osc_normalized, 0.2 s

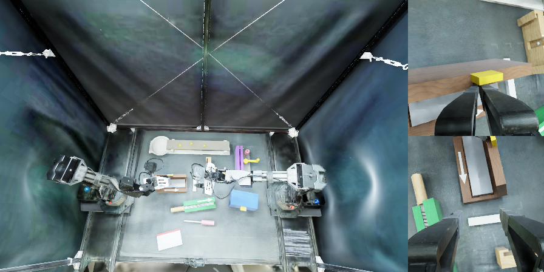R 52 29 177, 7 70 -71, 99 -11 0, 39. L 79 182 114, 54 -43 -72, -8 -88 47, 0. Camera -218 -1 1239, 44 -1 -90, 2 -100 2

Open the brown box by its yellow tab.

[0.000, 0.000, 0.000, 0.000, 0.000, 0.000, -0.29, 0.095, -0.001, 0.005, -0.012, 0.122, 0.078, 1.00]
